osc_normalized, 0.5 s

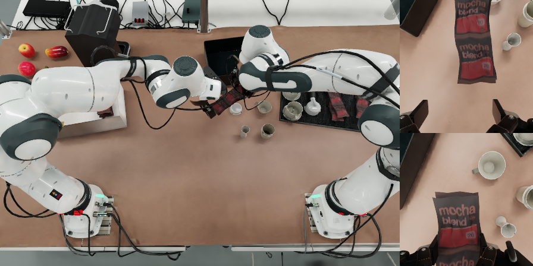R 435 -149 195, -3 4 -100, -79 -61 0, 57. L 345 11 225, 15 -17 -97, -81 -59 -2, 89. Camera -191 18 1187, 40 1 -92, 0 -100 -1

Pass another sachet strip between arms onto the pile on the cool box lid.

[-0.067, 0.120, 0.004, 0.000, -0.003, -0.008, 0.62, 0.035, -0.045, -0.075, -0.002, 0.000, -0.006, -0.99]
